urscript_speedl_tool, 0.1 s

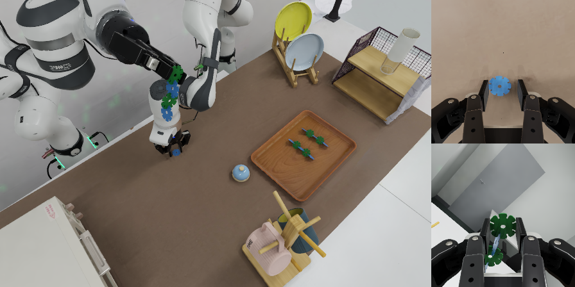R -73 320 350, 69 -6 -72, -53 -72 -44, 32. L -166 938 587, -1 100 0, -90 -1 -43, 42. Camera 957, 0 83 55, 100 1 0

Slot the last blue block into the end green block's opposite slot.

speedl(in_tool([0.000, 0.000, 0.000, 0.00, 0.00, 0.00]), a=5) # right
rq_move(255) # right
speedl(in_tool([0.000, 0.000, 0.000, 0.00, 0.00, 0.00]), a=5) # left
rq_move(135) # left
